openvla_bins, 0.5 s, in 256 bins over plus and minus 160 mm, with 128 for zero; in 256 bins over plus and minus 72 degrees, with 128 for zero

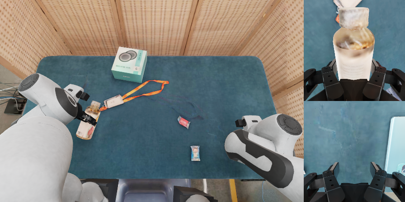R 387 212 760, -2 45 89, 100 0 2, 61. L -296 91 760, 19 45 87, 90 29 -34, 61. Camera 859, 1 -37 -93

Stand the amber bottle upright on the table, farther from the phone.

40 130 127 120 129 130 183 97 126 115 156 174 147 141
